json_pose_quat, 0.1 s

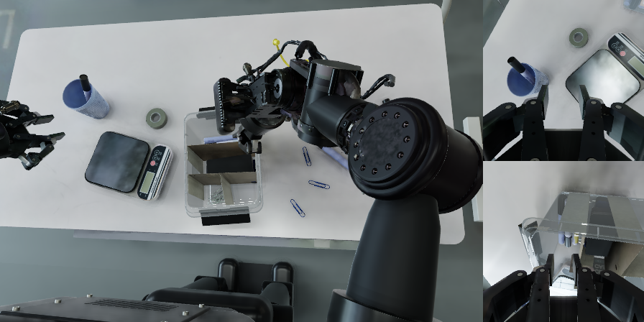R 410 -53 147, 9 47 -88, -98 -14 -17, 27. L 376 309 237, 47 -22 -86, -78 -55 -29, 38. Camera 161 -193 851, 24 17 -95, 7 -98 -16
{"right": {"position": [0.410, -0.053, 0.147], "rotation": [0.214, -0.744, 0.621, 0.121], "gripper": 0.027}, "left": {"position": [0.376, 0.309, 0.237], "rotation": [0.019, -0.839, 0.472, -0.269], "gripper": 0.038}}

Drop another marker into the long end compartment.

{"right": {"position": [0.411, -0.064, 0.158], "rotation": [0.211, -0.735, 0.634, 0.119], "gripper": 0.028}, "left": {"position": [0.375, 0.309, 0.237], "gripper": 0.039}}
